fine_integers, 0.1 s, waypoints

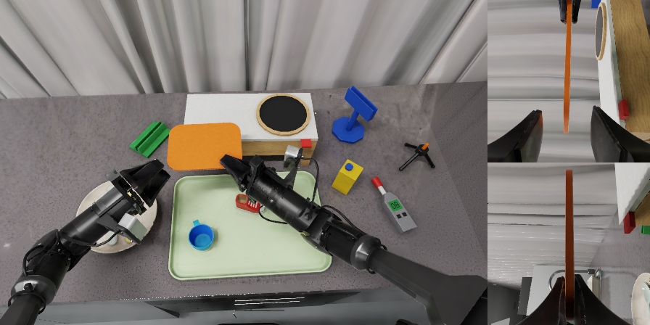R 328 27 204, 64 76 3, 4 1 -100, 5. L 309 168 203, 70 -71 4, 4 -1 -100, 36. Camera 4 -2 722, 53 0 -85, -2 -100 -1
32771,2703,20440,-14802,5216,-5712,479,30929,16755,20316,-6907,17304,-17788,3557

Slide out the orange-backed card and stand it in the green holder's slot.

33086,2112,19155,-14904,5706,-5663,0,30581,16843,19233,-7822,17378,-17231,3528
